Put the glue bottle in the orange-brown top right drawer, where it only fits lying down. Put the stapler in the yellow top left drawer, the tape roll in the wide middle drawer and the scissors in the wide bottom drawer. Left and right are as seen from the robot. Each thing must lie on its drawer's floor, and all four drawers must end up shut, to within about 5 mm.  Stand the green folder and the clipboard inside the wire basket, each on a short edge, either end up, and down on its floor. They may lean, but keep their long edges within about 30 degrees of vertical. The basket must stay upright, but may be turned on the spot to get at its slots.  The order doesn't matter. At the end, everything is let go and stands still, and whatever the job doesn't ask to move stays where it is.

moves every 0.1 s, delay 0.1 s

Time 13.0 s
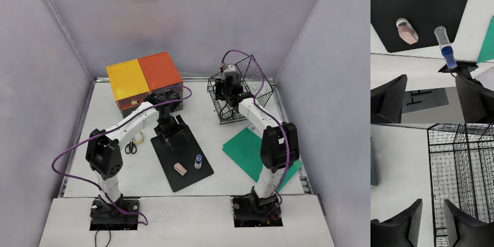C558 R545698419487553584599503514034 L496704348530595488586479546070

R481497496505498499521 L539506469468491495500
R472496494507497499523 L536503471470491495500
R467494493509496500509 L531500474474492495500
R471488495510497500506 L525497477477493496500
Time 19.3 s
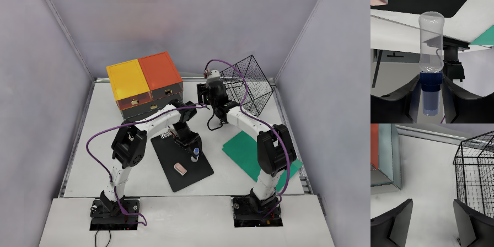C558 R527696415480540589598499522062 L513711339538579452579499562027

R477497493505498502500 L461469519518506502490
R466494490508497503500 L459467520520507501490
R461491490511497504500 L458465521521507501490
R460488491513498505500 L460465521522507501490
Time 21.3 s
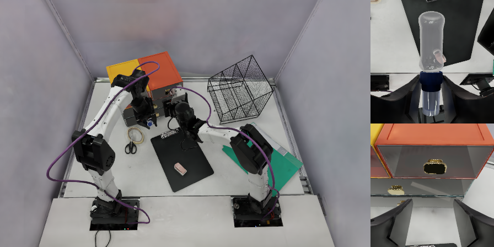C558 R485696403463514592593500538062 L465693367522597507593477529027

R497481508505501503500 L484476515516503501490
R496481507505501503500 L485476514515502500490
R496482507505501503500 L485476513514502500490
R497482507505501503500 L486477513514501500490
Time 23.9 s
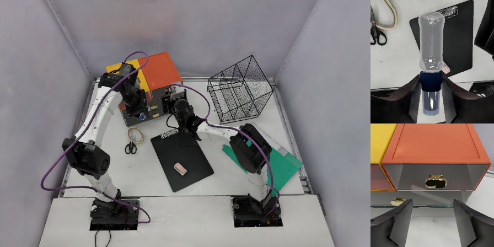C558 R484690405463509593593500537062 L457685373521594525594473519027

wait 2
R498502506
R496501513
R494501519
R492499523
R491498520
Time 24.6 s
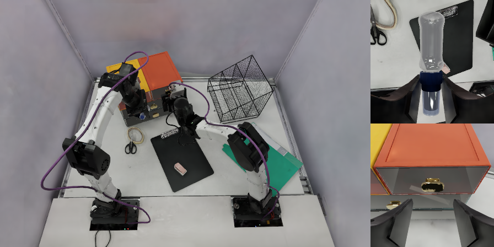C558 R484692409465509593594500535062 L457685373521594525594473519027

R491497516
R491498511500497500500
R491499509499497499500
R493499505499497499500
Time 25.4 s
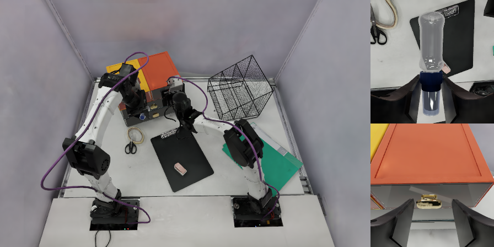C558 R482692416465509593594500535058 L457686373521595525594474520027

R495497500
R496498500
R497499500
R498501500
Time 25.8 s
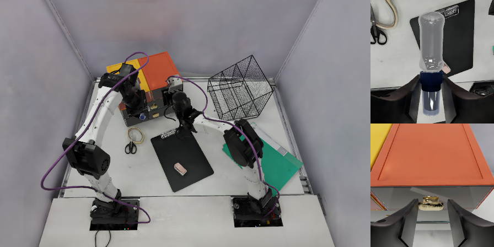C558 R482691416464509593593501536044 L457686373521595525594474520027

R499501500500499499460
R499500500500500499460
R500500500500500500467
R500500500500500500467
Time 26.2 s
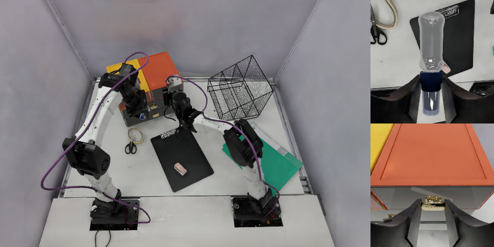C558 R481691416463509593593501537035 L457686373521595525594474520027

R500500499500500500467
R503496492
R506493485
R511494471 L500486503503500500490
R518496459 L500473506507501501490
R523497450 L507462512511502503490
R524497449 L513459518514502504490
R522498452 L517467519513502506490
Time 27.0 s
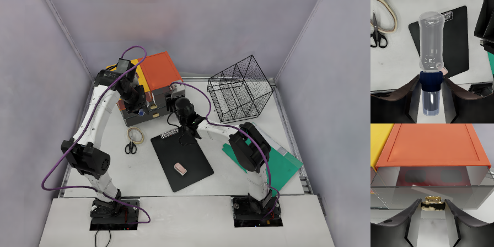C558 R485691406463509592593501537035 L458677375521592533594472517027

R522498452 L527484519511502507490
R522499452 L532495521510501508490
R522500452 L534501524511500508490
R521500455 L537503530513499507490
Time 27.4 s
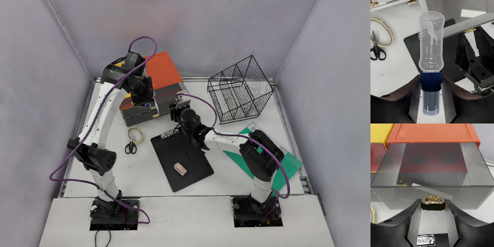C558 R490691393463509592593501537035 L466671379518589542597476509027

R520501458 L538503535515498507490
R519501461 L538502536515497506490
R514501471 L527498530513497504490
R512501477 L524498527512496503490
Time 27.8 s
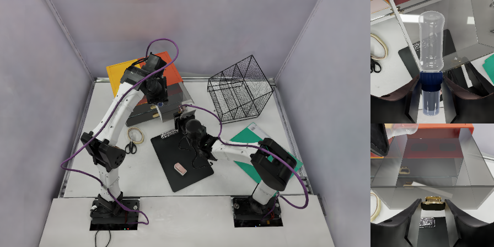C558 R494691383463509592593501537035 L476674385513586549598483505027

R511501481 L519496524511496503490
R511501481 L521495524511497502490
R511501481 L523497522510498502490
R510501483 L519499518508498502490
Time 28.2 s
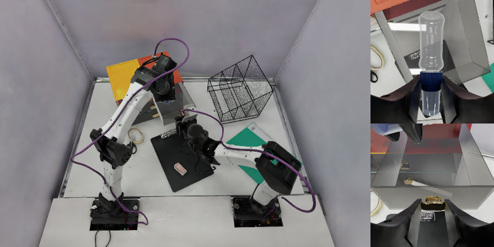C558 R496691378463509593593500537035 L483676390509583555599487504027

R508502488 L515497517507497502490
R507503491 L513495516507497501490
R506504494 L511495514507498501490
R505504495 L509498509505498502490
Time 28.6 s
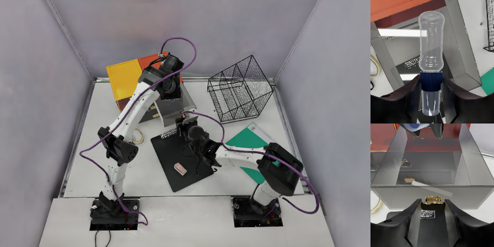C558 R496691376463509593593500537035 L487676394508580559599488503027

R505505496 L510499508505498502490
R505506497 L511499510505498502490
R505506496 L508500508504498502490
R505506496 L505498506503498501490
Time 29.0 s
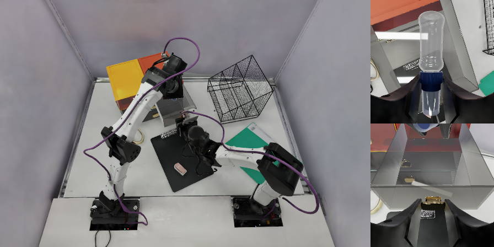C558 R496691376463509593593500537035 L490676395507579561599489503027

R504506496 L502498504502498501490
R505506496 L502497503502498501490
R505506496 L502498503502498501490
R504505497 L501500503
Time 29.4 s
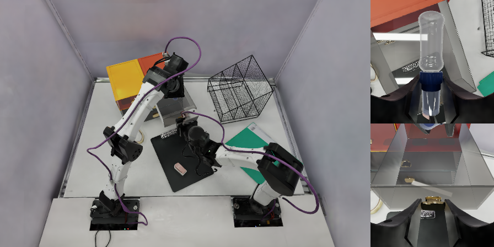C558 R497692376463508593593501537035 L490676396507578562599489503027

R504504497 L501501502
R503503498
R503503499
R503503499 L501498500
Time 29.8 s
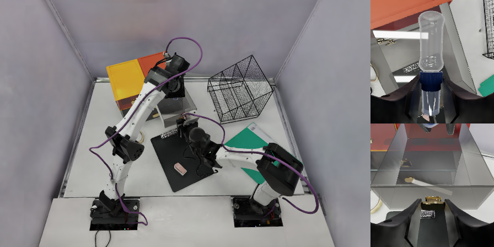C558 R497692376463507593593500537035 L490676397505578562600491504027

R503503499
R502503499
R502503499
R502503500
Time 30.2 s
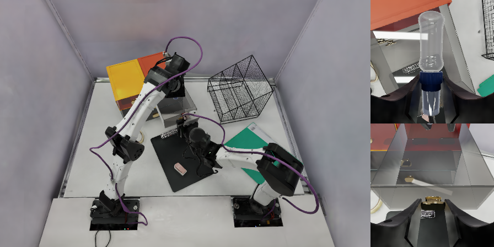C558 R497692376463507593593501537035 L491676397505578563599490504027

R502502500
R502502500
R502502500
R502502500
R502502501
R501502501
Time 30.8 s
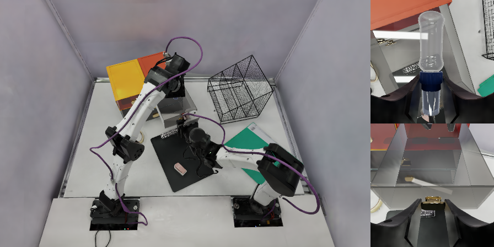C558 R497692375463508593593501537035 L491676397505578563599491504027

R501502501
hold
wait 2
L500506500
L500511500
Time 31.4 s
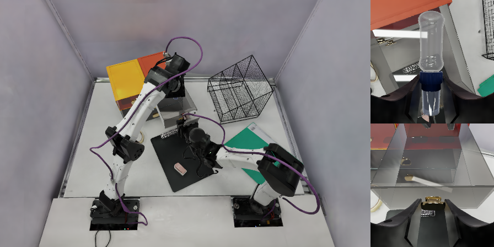C558 R497692375463508593593501537035 L491676397505578563599491504027

L500520500
L500515500504500497490
L502506502508500494490
L504500504511500492490
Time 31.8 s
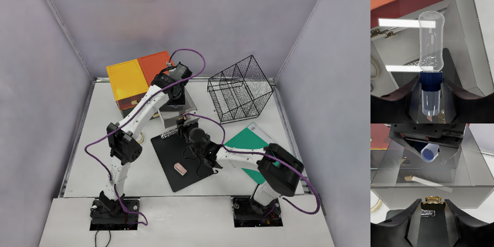C558 R497692375463508593593501537035 L489691395499584555600498505027

L506498508512500491490
L506503508511500492490
L506501508509500493490
L505498507508500494490
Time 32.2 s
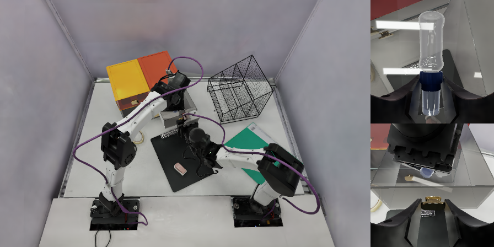C558 R497692375463508593593501537035 L489698394501582557600496504027

L504495505507500495490
L502497502505500496490
L500496500504500497515
L499495498502500497515
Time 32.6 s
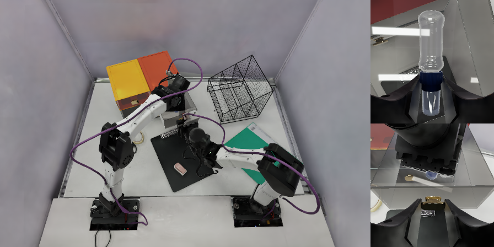C558 R497692375463508593593501537035 L491700397503579562600492504027

L499494497501500498514
L498493497
L498493497
L498493497
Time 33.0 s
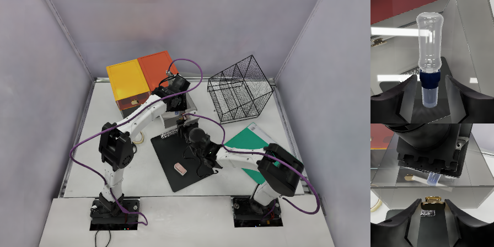C558 R497693375463508593593501537035 L491700397504578562600492504041

L498493497
L498483497
L499472499
L500458499
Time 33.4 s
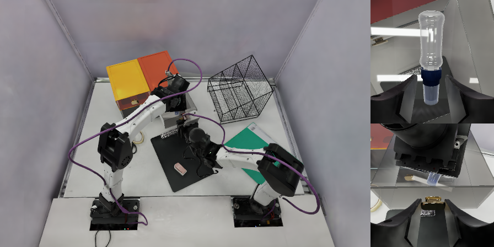C558 R497693375463508593593501537035 L490699396504578562600492504041

L501445501
L500444500
L498457498496501502500
L496492495491501506500
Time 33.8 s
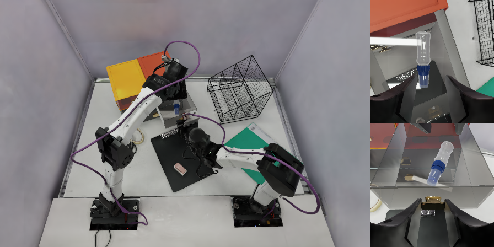C558 R497693375463508593593501537035 L492675398509571570599484503041

L494518492488501508500
L493533490487501509500
L495530494489501507500
L499523499492501505500
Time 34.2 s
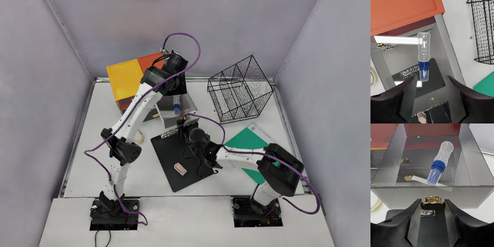C558 R497693375463508593593501537035 L491670397508573568599486504041

L500521501494501504500
L501517502495501503500
L500510501497500501500
L500502501
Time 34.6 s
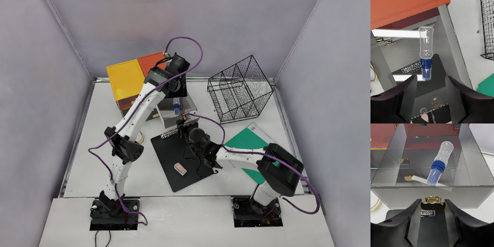C558 R497693375463508593593501537035 L491676396505578563599490504041

L501498501
L501496501
L501496501
L500496502
L501496502
L500496502
L501496501
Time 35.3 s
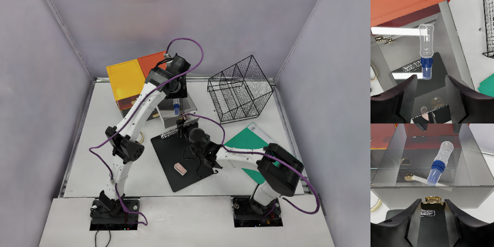C558 R497693375463508593593501537035 L491676396505578562599491504041

hold
hold
L491496493500498497520
L481494485500496494520
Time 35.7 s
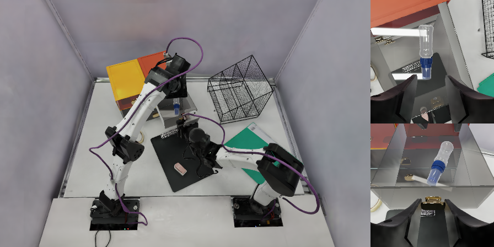C558 R497693375463508593593501537035 L491676396505578562599490504043

L473492472498494490515
L469479466501492485500
L474470469504491483500
L480478466503491483500
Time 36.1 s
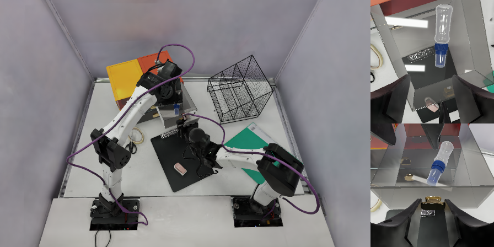C558 R497693375463508593593501537035 L482679387505582557599487510061

L486492464499491485500
L488505462496492487500
R497499506 L491511461494491488500
R495499512 L492513460494491488500
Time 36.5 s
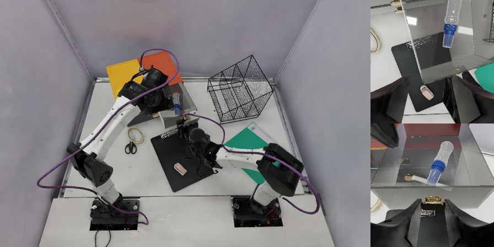C558 R497693375463508593593501537035 L476676376510581557595476518061

R493499516 L494513461494491488500
R489497525 L497517461493491489500
R487496532 L500521462492491490500
R486496536 L503524463492491492500
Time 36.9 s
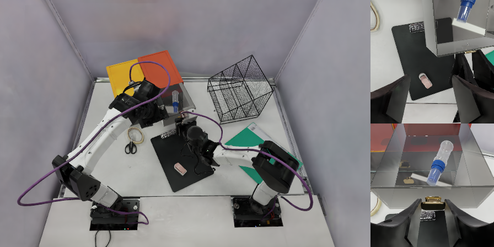C558 R495693379464508593593501536035 L472681365512584553591469528061

R485496537 L504531464490491493500
R485497537 L504534466490491494500
R486497536 L503534469490491495500
R486497536 L502537473490491496500
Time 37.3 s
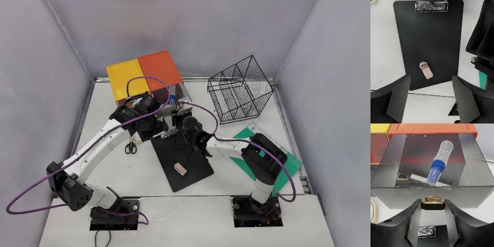C558 R491693389465507593593501535035 L473689356512588546587468537061

R486498536 L502539476489490497500
R486498535 L501540479490490498500
R484499539 L500543482489490499500
R483499542498498499490 L499545486489491500500
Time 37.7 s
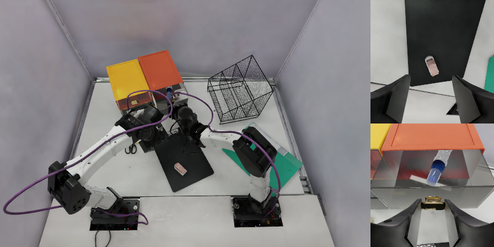C558 R487692400465507593594501535035 L472702348509592537583472549061

R487500532498497499490 L500534491491493499500
R489501526498497499490 L500523494494496500500
R492502521498497499490 L500513496496497500500
R492503521498497499490 L499508495497498500500
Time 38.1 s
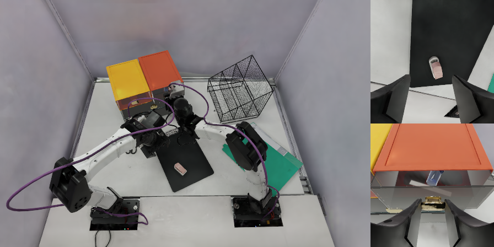C558 R483691410465507594594500535035 L473710346508594532580474555061

R492504521498497499490 L497508494497499501500
R494504516498497499490 L496509493496499501500
R496504512497497499490 L496508494497499502500
R497504509497497499490 L497506495497499501500
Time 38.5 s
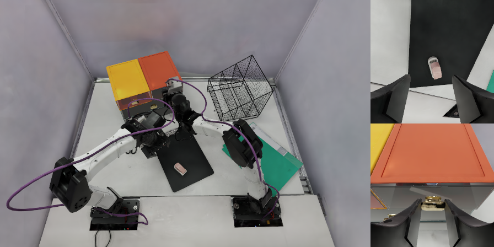C558 R481691415465506593594500535035 L473711346509595531579474556061

R498504506497498499490 L498503497
R499505505498498500490 L498502498
R499505504498498500490 L498502498
R499505504498498500538 L499502498
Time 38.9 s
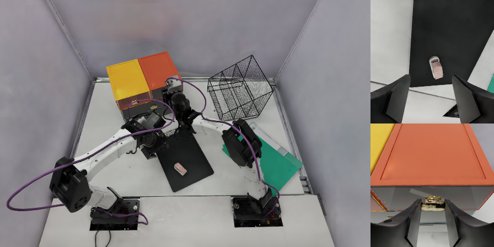C558 R481691416465507593594500535035 L473711345508595530579475557061

R499505504498498499538 L499501498
R499504504498498500536 L499501498
R496493502500497503505 L499500499
R492479499503497507500 L499500499
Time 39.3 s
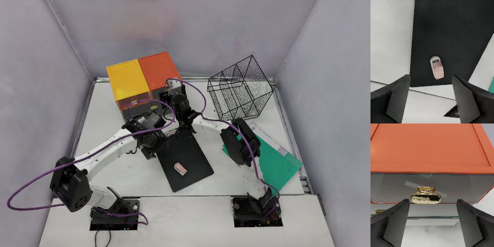C558 R483699417466514593594495535072 L473712345508595529579476557061

R490473498504497508500
R492475498504498507500
R496467494504499507500
R499459490504499506500
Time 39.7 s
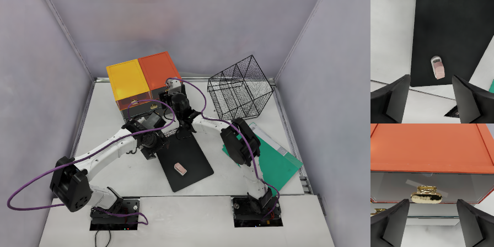C558 R482699417465515593593496536072 L472712345508595529579476557061

R503459485504500506500
R506461480504500505500
R510470473502500503500
R513486467498499500500
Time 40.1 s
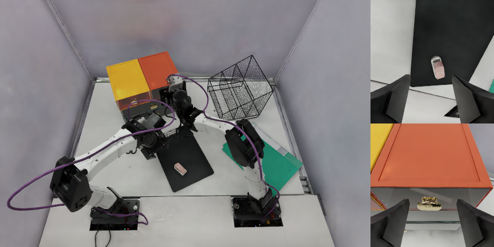C558 R482688415463508593593500537072 L472712345508595529579477557061

R513491475494497499490 L507503494501497503500
R511487485491496499490 L514506487502494505500
R508485495489494498492 L523514482502492509500
R505482499488493498500 L527520481501489513500
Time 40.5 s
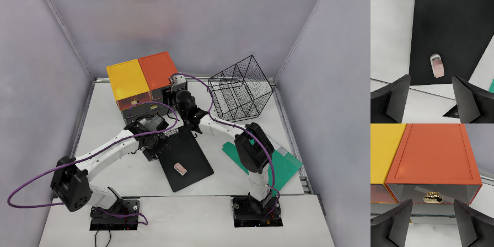C558 R483682409460510591591503540063 L475712342506596529578477558061

R507484502490495498500 L521520488501488513500
R508493499492497498500 L521516494502487512500
R506504495494498497500 L521509499503489510500
R505508493495499497500 L521506500503490509500
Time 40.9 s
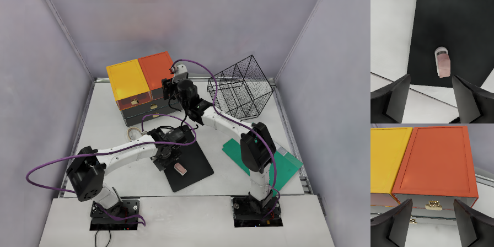C558 R484675411455515588589507544063 L483721335492597525577490563061

R505505495497500498500 L518506500502492509500
R506502496 L508502501503494507500
R506501496 L505500501503496507500
R505500497 L504498501502497507500
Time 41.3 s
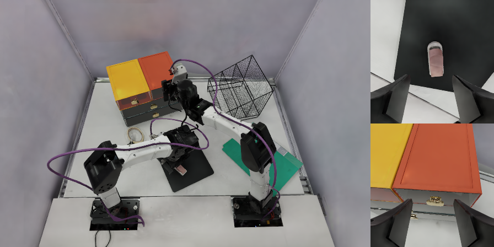C558 R483677410454518587589507546063 L490724334485596523573495568061

R505499497 L507498501502498507500
R504501498 L507500501502499506500
R503505499 L504500499502499506500
R502508500 L504499499501499506500
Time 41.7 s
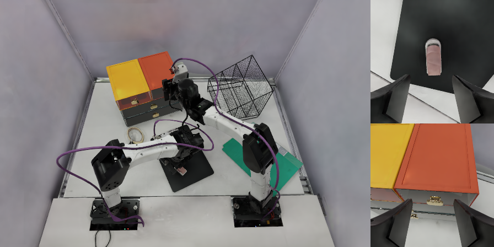C558 R484675409454517587589507546063 L493726333481596522571498570061

R502509501 L505499500501500506500
R501506501 L504498501502500506500
R501503502 L501497501502500505500
R501503502 L498496501502501504500
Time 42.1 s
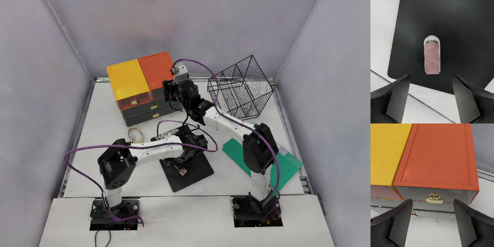C558 R484676409454519587589507546063 L495727332478595521571501571061

R501503502 L497495502503501503500
R500503502 L498495503503501503500
R500503501 L498495503503501503500
R500502501 L498495502502501503500
